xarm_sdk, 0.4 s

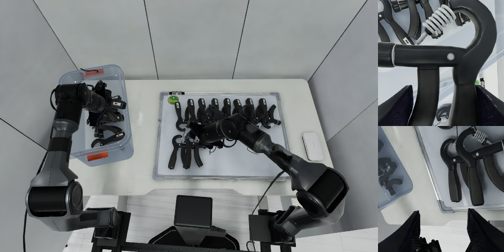R 262 4 214, 19 51 -84, -28 -79 -54, 47. L 348 317 277, 41 -1 -91, 90 -16 41, 59. Camera -89 6 961, 47 2 -88, 3 -100 -1
right.set_servo_cartesian([261.6, 3.7, 214.4, -147.2, -0.2, -19.8])
right.set_gripper_position(395)
left.set_servo_cartesian([347.8, 316.9, 276.5, 156.0, -3.1, 81.0])
left.set_gripper_position(496)

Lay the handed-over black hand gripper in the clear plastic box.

right.set_servo_cartesian([223.7, -10.6, 162.0, -156.7, -18.4, -15.2])
right.set_gripper_position(399)
left.set_servo_cartesian([337.5, 377.7, 175.9, 172.1, -15.1, 96.2])
left.set_gripper_position(147)
